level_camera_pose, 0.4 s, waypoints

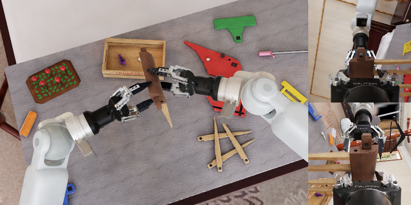R -5 1048 435, -94 21 26, -16 -96 21, 61. L -6 1039 390, 88 -3 47, 15 96 -22, 79. Camera 1458, 0 95 33, 100 0 0
R499762359406521526484404521061 L499760348588497547515596478079

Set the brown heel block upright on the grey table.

R499762359406522526484404521020 L501760349588496548516596478039
